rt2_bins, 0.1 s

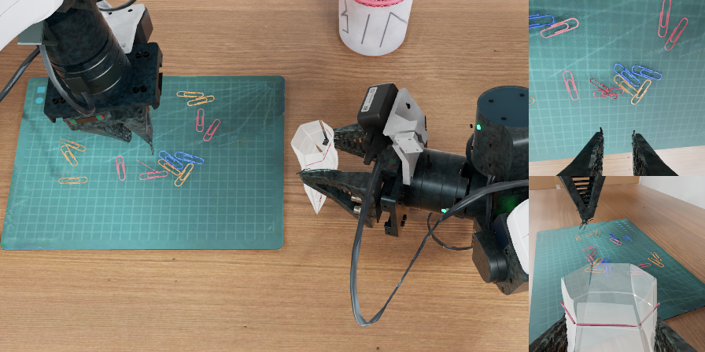R 368 -16 70, 32 93 -19, 94 -33 -2, 48. L 389 168 86, 1 -17 -99, 6 -98 17, 19. Camera -22 7 715, 50 5 -87, 4 -100 -3

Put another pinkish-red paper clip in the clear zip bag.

0 128 128 128 128 128 128 138 129 131 123 131 128 132 201
